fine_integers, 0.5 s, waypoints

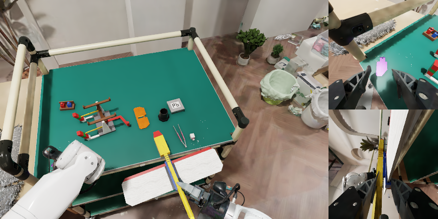R 366 -92 53, 71 71 -3, 4 -9 -100, 33. L 517 284 53, 38 49 -79, 79 -61 0, 52. Camera 183 14 767, 56 -15 -82, -24 -97 1
36562,-9192,5308,-15494,5587,-6787,3304,51688,28390,5272,-24492,-11986,-8499,5226

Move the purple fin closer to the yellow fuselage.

36547,-9176,5293,-15489,5577,-6788,0,53296,30355,1160,-24543,-11883,-8494,5370
